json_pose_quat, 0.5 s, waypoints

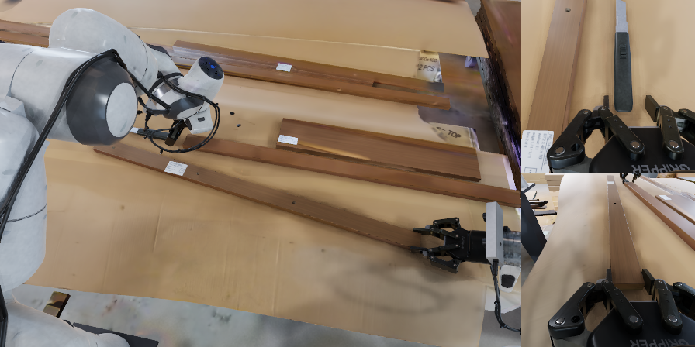R 421 -330 23, 14 89 -44, 99 -16 1, 49. L 646 401 14, 3 51 -86, 100 -5 0, 58. Camera 6 -20 812, 56 12 -82, 20 -98 -1
{"right": {"position": [0.421, -0.330, 0.023], "rotation": [0.343, -0.644, -0.551, -0.405], "gripper": 0.049}, "left": {"position": [0.646, 0.401, 0.014], "rotation": [0.180, -0.700, -0.664, -0.192], "gripper": 0.058}}

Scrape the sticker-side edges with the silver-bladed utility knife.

{"right": {"rotation": [0.343, -0.643, -0.552, -0.406], "gripper": 0.009}, "left": {"position": [0.638, 0.400, 0.022], "rotation": [0.182, -0.703, -0.661, -0.191], "gripper": 0.000}}
